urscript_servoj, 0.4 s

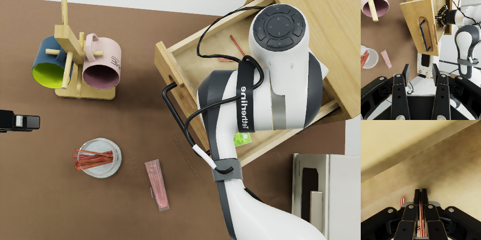R joints 7 39 -6 -58 -15 99 89, 757 -417 228, 9 -34 -94, -99 -11 -5, 6. L joints -2 6 -14 -97 -60 109 3, 594 57 397, 5 -86 -50, 3 -50 86, 44. Camera 553 -140 1010, 10 -8 -99, 5 -99 9
servoj([0.1158, 0.6836, -0.1115, -1.0142, -0.2670, 1.7231, 1.5581]) # right
rq_move(238) # right
servoj([-0.0412, 0.0993, -0.2404, -1.6984, -1.0490, 1.9045, 0.0580]) # left
rq_move(127) # left

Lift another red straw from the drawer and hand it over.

servoj([0.1128, 0.6684, -0.1092, -1.0467, -0.2617, 1.7414, 1.5600]) # right
rq_move(255) # right
rq_move(126) # left
